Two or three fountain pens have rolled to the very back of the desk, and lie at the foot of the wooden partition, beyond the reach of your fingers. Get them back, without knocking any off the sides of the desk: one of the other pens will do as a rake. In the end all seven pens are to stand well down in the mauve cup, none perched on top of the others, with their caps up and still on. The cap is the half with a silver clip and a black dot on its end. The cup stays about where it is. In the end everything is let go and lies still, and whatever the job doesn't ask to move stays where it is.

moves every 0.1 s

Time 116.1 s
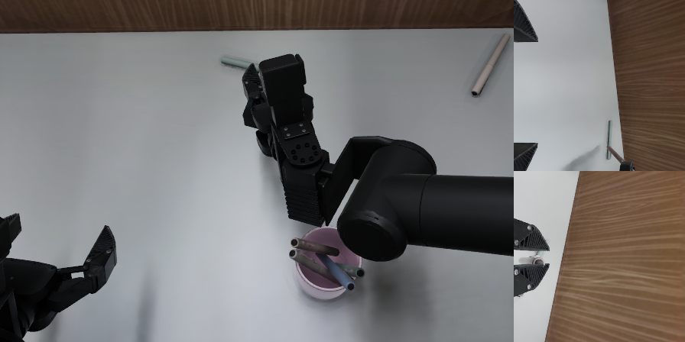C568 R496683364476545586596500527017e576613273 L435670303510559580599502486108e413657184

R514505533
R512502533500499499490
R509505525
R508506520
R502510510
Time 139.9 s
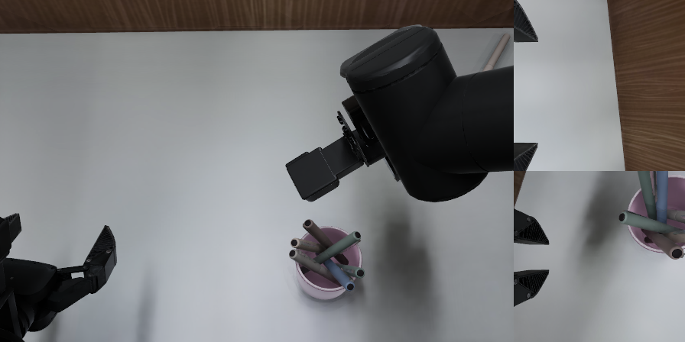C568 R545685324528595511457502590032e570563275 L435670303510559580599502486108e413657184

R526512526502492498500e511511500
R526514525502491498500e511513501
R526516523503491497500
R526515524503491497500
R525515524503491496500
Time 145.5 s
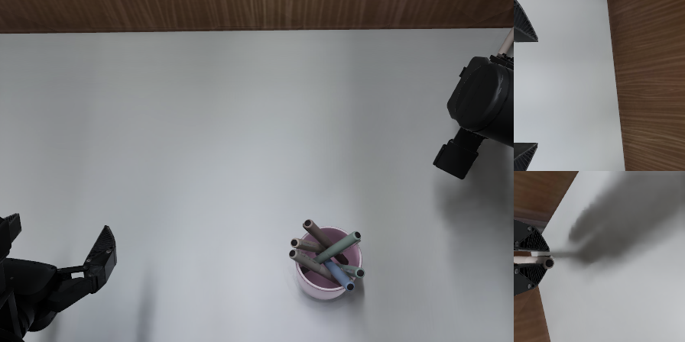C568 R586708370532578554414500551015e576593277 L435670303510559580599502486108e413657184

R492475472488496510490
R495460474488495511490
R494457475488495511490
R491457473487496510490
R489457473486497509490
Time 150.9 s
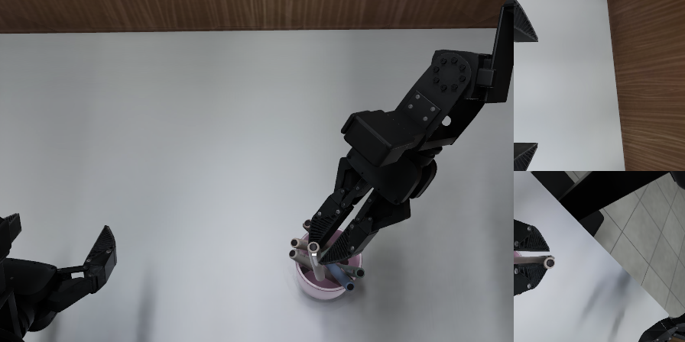C568 R511667289450570449437510577015e587570270 L435670303510559580599502486108e413657184

R504531498e503524505
R503531498e503525504
R500518500
R501515500
R501516501
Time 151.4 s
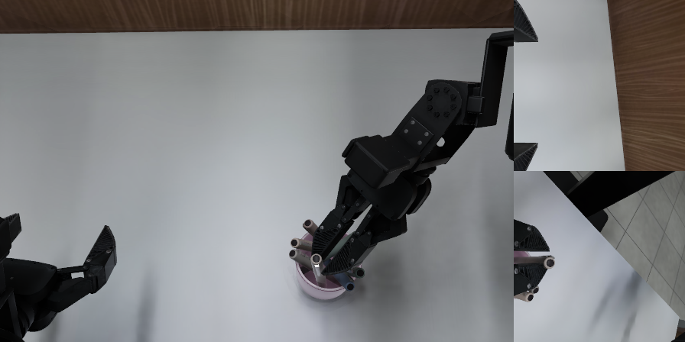C568 R512679288450570449437511577015e587579272 L435670303510559580599502486108e413657184

R501517499
R501512500
R501510500
R500509500
R500508500
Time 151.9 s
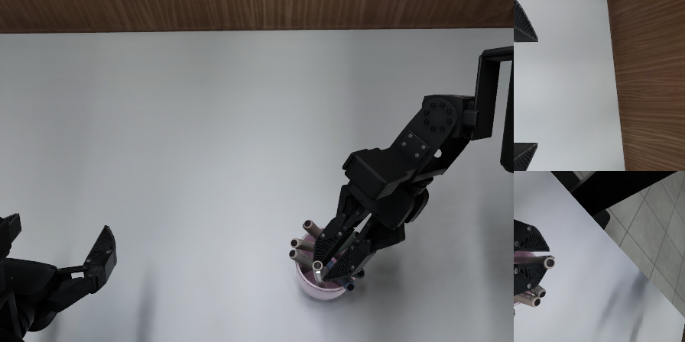C568 R513685288450570449437511577015e586583273 L435670303510559580599502486108e413657184

R500507501
R500507501
R500507501
R500505501
R499503501501500500514
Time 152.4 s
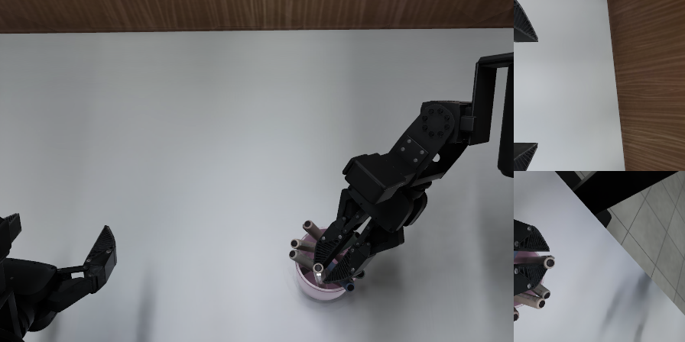C568 R513688288450570449437511577015e585586273 L435670303510559580599502486108e413657184

R499501501501500500513
R499500500500500500510
hold
hold
hold
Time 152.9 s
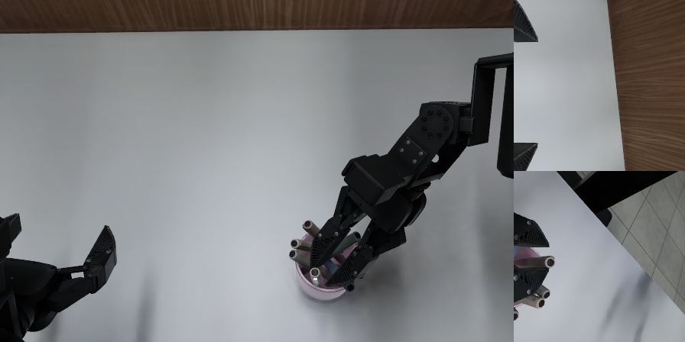C568 R513688288450570449437511577026e585585273 L435670303510559580599502486108e413657184

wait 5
R499483501
R497467502
R498460512503500499540
R501463518504500497540
R504464528506500494540
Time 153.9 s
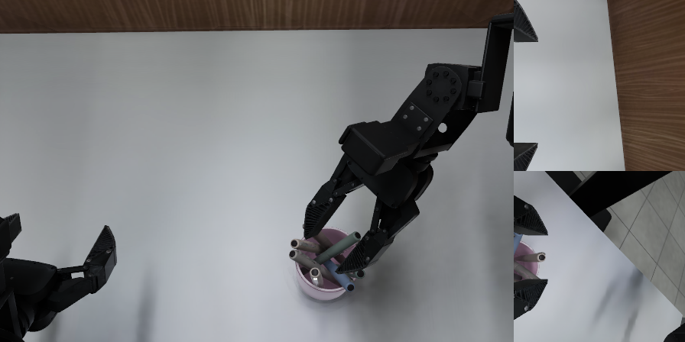C568 R513673292453573451437511577059e586575271 L435670303510559580599502486108e413657184

R505466535508500493540e499478495
R504466539509500492540e497481496
R504466539509500493532
R501478524506499496518
R500492509503500499508
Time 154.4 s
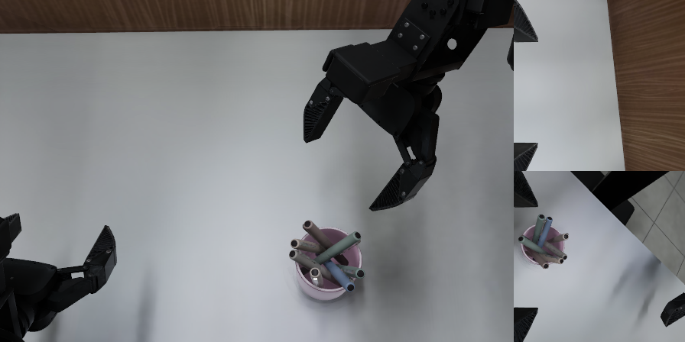C568 R515659308461583460438509578108e584566270 L435670303510559580599502486108e413657184

hold
hold
hold
hold
hold
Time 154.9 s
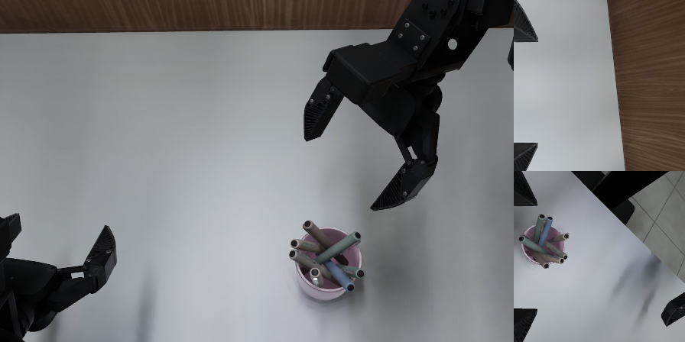C568 R515659308461583461438508578109e584566270 L435670303510559580599502486108e413657184

hold
hold
hold
hold
hold
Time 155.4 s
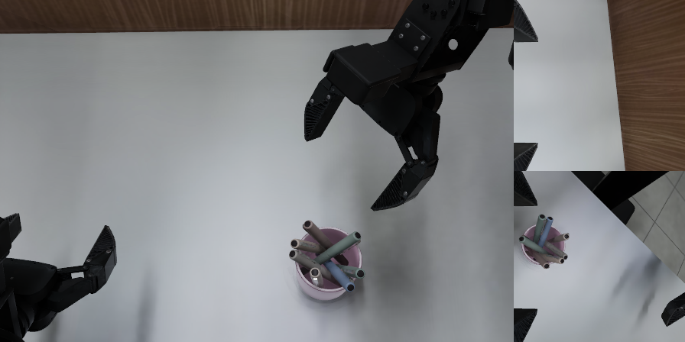C568 R515659308461583461438508578109e584566270 L435670303510559580599502486108e413657184

hold
hold
hold
hold
hold
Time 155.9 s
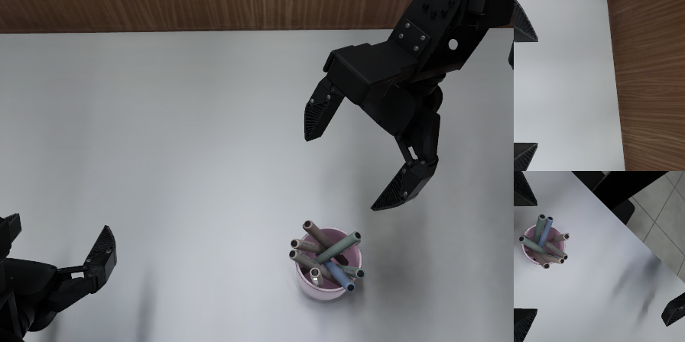C568 R515659308461583461438508578109e584566270 L435670303510559580599502486108e413657184

done
